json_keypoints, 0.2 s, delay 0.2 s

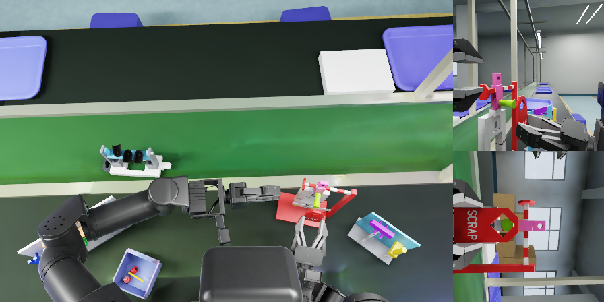R 286 -211 202, 97 -19 16, -19 -98 0, 49. L 339 -89 317, 8 -100 0, 1 0 -100, 33. Camera 76 23 1252, 38 2 -92, 1 -100 -2
{"right": {"points": [169.5, -187.8, 182.7, 292.5, -176.9, 201.6, 279.0, -244.9, 201.6]}, "left": {"points": [328.9, 30.2, 317.5, 338.9, -89.4, 290.6, 338.5, -89.5, 344.0]}}

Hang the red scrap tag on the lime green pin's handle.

{"right": {"points": [176.2, -188.2, 181.9, 294.4, -198.4, 204.1, 289.4, -223.7, 204.1]}, "left": {"points": [328.9, 30.1, 317.8, 338.9, -89.4, 290.7, 338.5, -89.6, 344.4]}}
